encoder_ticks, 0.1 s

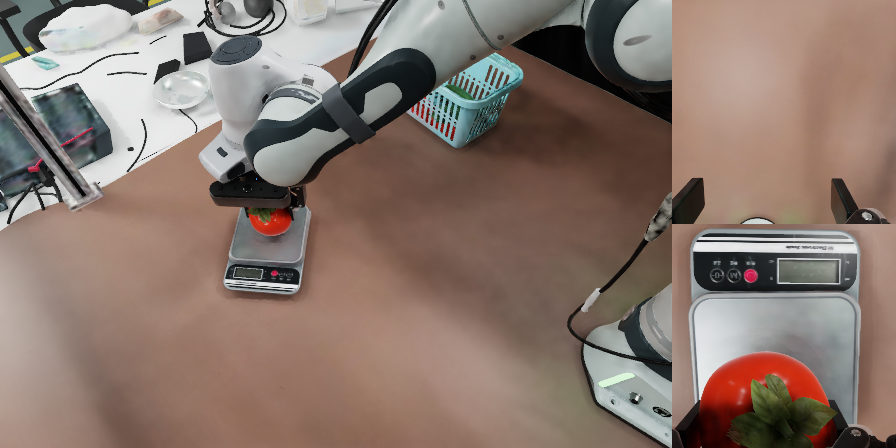R joints 8 37 19 -97 -15 132 -101, 612 -244 78, 0 -1 -100, 73 69 0, 80. L joints -3 -4 5 -93 -1 84 -9, 503 548 469, -9 -4 -100, 19 -98 2, 88. Camera 149 -3 739, 44 -39 -81, -67 -75 -1
2143,2465,2259,940,1877,3546,897,80,2017,2001,2100,991,2033,2998,1948,88

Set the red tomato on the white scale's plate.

2143,2465,2259,940,1877,3546,897,88,2017,2001,2100,991,2033,2998,1948,88
